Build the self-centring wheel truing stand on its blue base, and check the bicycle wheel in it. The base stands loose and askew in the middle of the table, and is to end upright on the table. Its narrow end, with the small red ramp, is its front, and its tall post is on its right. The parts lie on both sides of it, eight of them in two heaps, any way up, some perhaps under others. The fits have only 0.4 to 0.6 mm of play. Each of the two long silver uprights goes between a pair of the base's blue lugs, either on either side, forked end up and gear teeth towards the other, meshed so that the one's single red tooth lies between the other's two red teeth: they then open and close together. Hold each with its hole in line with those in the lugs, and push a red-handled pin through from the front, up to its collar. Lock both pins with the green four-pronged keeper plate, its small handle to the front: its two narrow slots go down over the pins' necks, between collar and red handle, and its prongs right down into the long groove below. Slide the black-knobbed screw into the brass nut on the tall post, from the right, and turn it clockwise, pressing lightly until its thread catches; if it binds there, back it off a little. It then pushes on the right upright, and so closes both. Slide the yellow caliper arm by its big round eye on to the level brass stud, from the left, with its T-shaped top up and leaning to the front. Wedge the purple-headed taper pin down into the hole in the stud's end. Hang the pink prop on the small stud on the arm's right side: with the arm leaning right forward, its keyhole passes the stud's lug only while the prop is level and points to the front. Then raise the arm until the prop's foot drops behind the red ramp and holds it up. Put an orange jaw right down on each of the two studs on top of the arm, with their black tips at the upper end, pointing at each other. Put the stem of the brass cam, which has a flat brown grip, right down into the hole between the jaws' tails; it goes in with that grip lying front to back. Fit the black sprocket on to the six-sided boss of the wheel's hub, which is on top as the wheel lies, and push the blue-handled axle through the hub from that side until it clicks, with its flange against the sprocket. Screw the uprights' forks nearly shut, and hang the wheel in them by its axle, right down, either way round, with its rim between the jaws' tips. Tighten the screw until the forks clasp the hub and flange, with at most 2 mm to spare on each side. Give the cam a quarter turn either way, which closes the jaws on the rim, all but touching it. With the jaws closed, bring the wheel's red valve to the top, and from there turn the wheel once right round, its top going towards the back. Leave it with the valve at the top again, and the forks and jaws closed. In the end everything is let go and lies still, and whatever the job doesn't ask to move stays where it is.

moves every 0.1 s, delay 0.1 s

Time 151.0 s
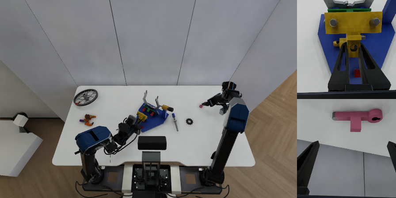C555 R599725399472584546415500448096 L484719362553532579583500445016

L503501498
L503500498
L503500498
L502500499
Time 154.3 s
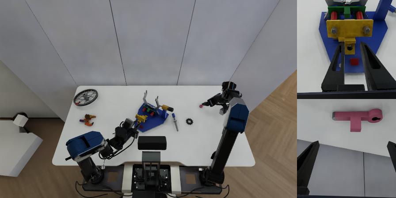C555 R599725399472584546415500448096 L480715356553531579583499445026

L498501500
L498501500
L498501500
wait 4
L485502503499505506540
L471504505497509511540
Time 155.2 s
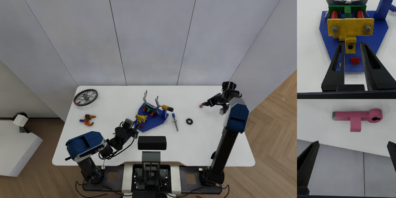C555 R599725399472584546415500448096 L480716355554533578582500443032

L472499507498504507540
L471495508499504507539
L469498506498510511527
L473498507498504507513
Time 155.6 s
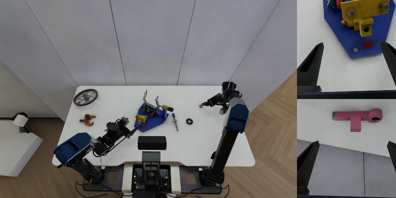C555 R599725399472584546415500448096 L468720356558548566571510431094

L472494509499503506500
L469498507497509510500
L473498508498504507500
L473496509498504507500
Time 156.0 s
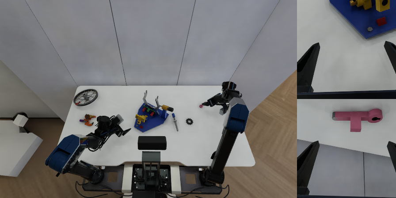C555 R599725399472584546415500448096 L457720358557556560565514425095

L470502506496509511500
L474500508497504507500
L473500509497504507500
L468502507496509511500
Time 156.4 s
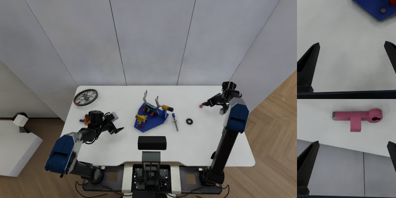C555 R599725399472584546415500448096 L449720359556565551552520417095

L474501508496504507500
L474502509496504507500
L469504507496509511500
L475503508496505507500
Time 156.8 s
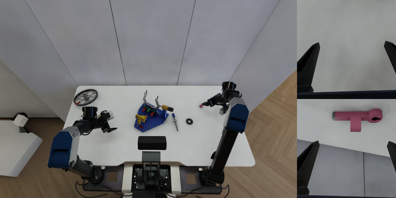C555 R599725399472584546415500448096 L438721361551575542539523411095

L474503508495505507500
L468505506495509511500
L474503507496505508500
L474505507495505508500
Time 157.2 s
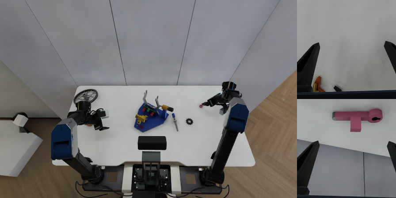C555 R599725399472584546415500448096 L428722363545583533528522407095

L468505506495509511500
L475503507497505507500
L474505507496505507500
L467506506495509511500
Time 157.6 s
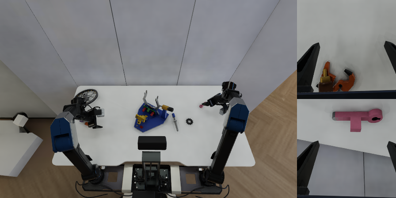C555 R599725399472584546415500448096 L419723363538589524514520403095

L474503507497505508500
L474505507496505508500
L468505506495509511500
L475503507497506508500
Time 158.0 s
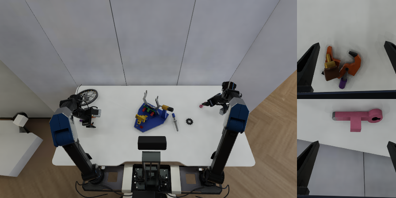C555 R599725399472584546415500448096 L407724366526595517500517402095

L475506506496505507500
L468506505495509511500
L475504506497506508500
L478505506496505506500
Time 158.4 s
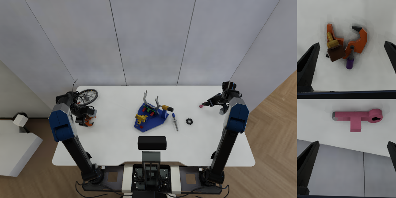C555 R599725399472584546415500448096 L398725367516598511490512401095

L476504504496507508500
L474504506497506508500
L485504504498503504500
L487504503498503504500
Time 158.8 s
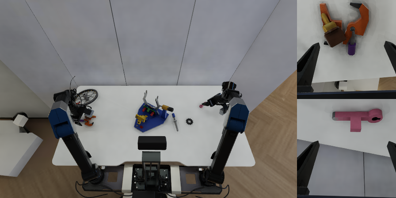C555 R599725399472584546415500448096 L390726369507600505480507402095

L487503502498504504500
L487502503498503504500
L488502503499502503500
L490502503499503503500
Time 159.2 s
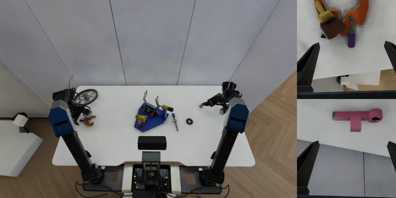C555 R599725399472584546415500448096 L386726369501600503475503403095

L490502502499502503500
L491502502499502502500
L491502502499502502500
L493502501
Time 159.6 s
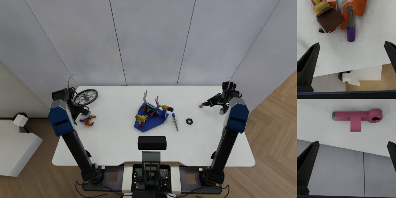C555 R599725399472584546415500448096 L382727370498600502472501404095

L497502501
L498501501
L498501501
L498501501
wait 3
L500504500500500500460
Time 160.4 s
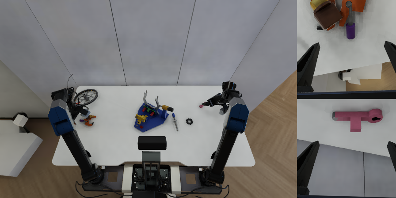C555 R599725399472584546415500448096 L382727370497600501472501404095

L500508501500499500460
L500511500500498500460
L500511499499498499467
L500511499499498499479
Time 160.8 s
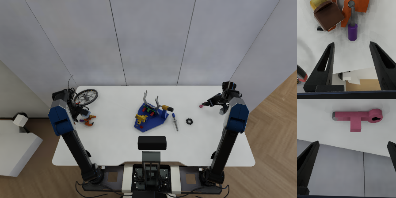C555 R599725399472584546415500448096 L381730371497600502473501404040

L500511500500498499490
L501513499
L500513499
L500513499
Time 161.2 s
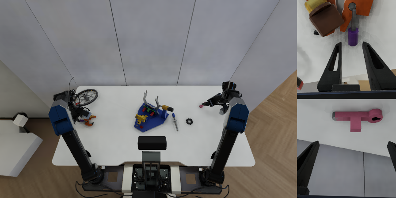C555 R599725399472584546415500448096 L381734371497600502474501403032

L501513500
L501509499
L501505499
L501501499499499499468
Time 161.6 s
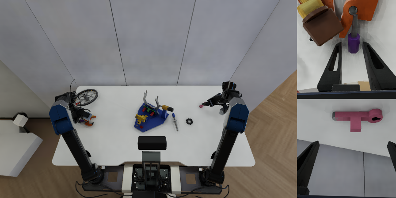C555 R599725399472584546415500448096 L381737371497600502475501403032

L501501500500499500468
L501501500500499500481
L501500500500500500486
L501500500500500500486
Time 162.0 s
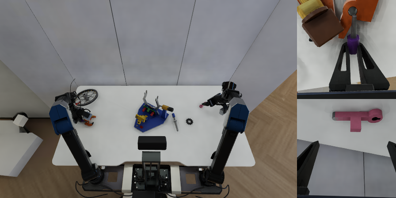C555 R599725399472584546415500448096 L381737371497600501475501403014

L501500500500500500486
L501492500
L501485500
L500476501
L499472501
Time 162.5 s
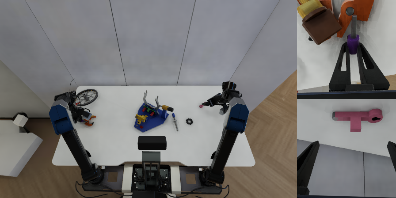C555 R599725399472584546415500448096 L381734370498600499476499403014

L499480501
L500491502
L500498501
hold
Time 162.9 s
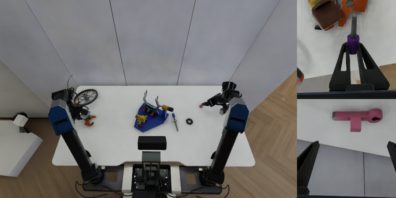C555 R599725399472584546415500448096 L381729370498600501476500403014

hold
L510500489501496501490
L520502477501492503490
L525500472500493504490
L525498473501493504490
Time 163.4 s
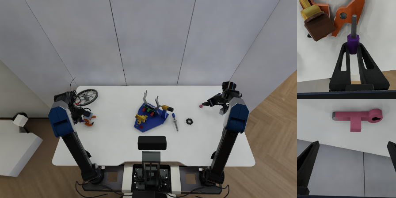C555 R599725399472584546415500448096 L386731364495600500485499401014

L524499472501492504490
L522500472501493504490
L523500473502493504490
L524502472502492504490
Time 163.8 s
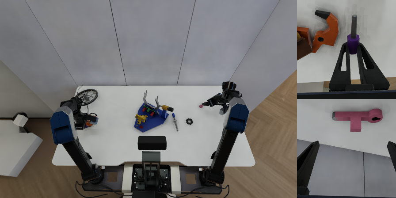C555 R599725399472584546415500448096 L394732354490599500498499400014

L519502478501495502490
L514504484500498502490
L511508487501497502490
L509513490
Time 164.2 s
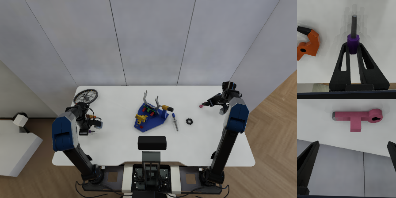C555 R599725399472584546415500448096 L400734347487599499505500400014

L504515494499500501490
L501510498499500501514
L501505499499500500514
L501502499500500500512
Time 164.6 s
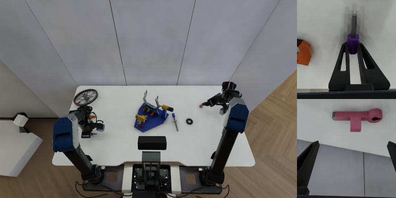C555 R599725399472584546415500448096 L401737346486599500506501400024

hold
hold
hold
hold
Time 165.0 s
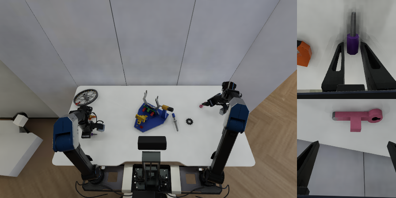C555 R599725399472584546415500448096 L401737345486599500506501400025

L501480500
L502459500
L501466504
L501484504503500501500
L500497500
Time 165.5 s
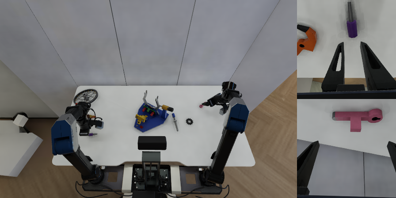C555 R599725399472584546415500448096 L401727346486599500506501400025

hold
hold
hold
L499500500500500492540
L498501500501500483540
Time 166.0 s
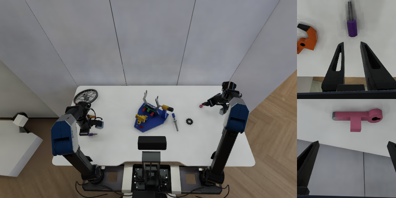C555 R599725399472584546415500448096 L402727345490599500504500400038

L494501500501498480540
L493501500501498481539
L494501500501498481527
L494501500501498481512
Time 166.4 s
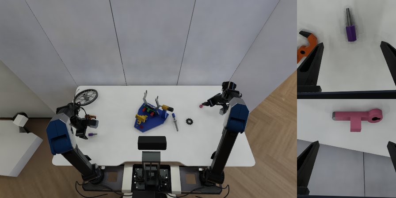C555 R599725399472584546415500448096 L402727345517598502504501400094

L493501500501498480500
L493502500500498480500
L494502500500498480500
L494503500500498480500
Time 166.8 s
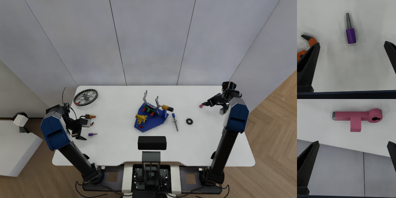C555 R599725399472584546415500448096 L401727345540591503504502400094

L494503500500498480500
L494503500500498479500
L495503500499498487500
L496504501498498495500
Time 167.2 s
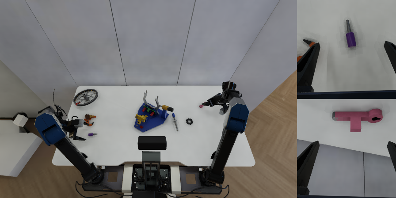C555 R599725399472584546415500448096 L399727345564577504505500400094

L499501501
hold
hold
L501503501501497500460
